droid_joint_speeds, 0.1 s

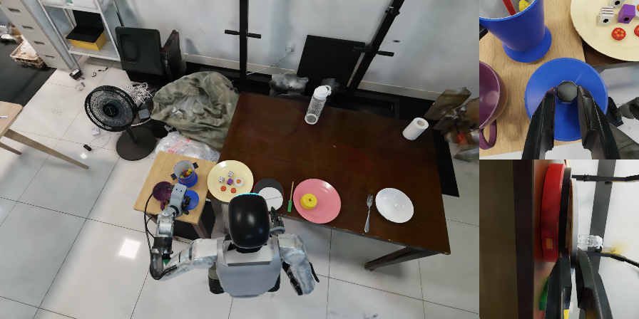R joints 20 -18 26 -5 -78 18 -28, 216 -137 36, 99 7 -10, 10 1 100, 5. L joints 4 53 22 -23 -37 49 -32, 268 243 104, 69 -35 -63, -44 -90 1, 20. Camera -149 32 1163, 49 -3 -87, -6 -100 0

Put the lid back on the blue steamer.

[0.00, 0.00, 0.00, 0.00, 0.00, 0.00, 0.00, 1.00, -0.62, 0.15, 0.46, -0.21, -0.61, 1.11, 0.44, 1.00]
